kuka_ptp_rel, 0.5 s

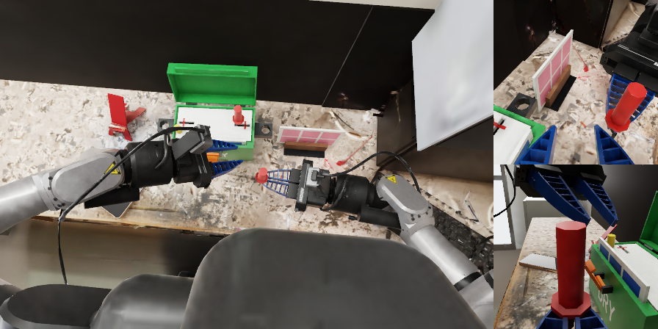R joints -17 -41 41 -81 37 -54 -31, 294 -6 162, 12 99 -8, 99 -12 1, 5. L joints -24 74 -49 -121 -66 -18 -34, 327 63 221, 29 -84 -45, -91 -39 14, 32. Camera 125 17 914, 26 2 -97, 8 -100 0

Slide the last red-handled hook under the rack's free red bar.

R: PTP_REL {A1 -3.10, A2 1.39, A3 1.31, A4 2.99, A5 0.55, A6 -2.17, A7 0.71}
R: GRIP(0.0)
L: PTP_REL {A1 -6.10, A2 0.02, A3 0.55, A4 2.55, A5 1.77, A6 -12.33, A7 3.60}
L: GRIP(31.6)
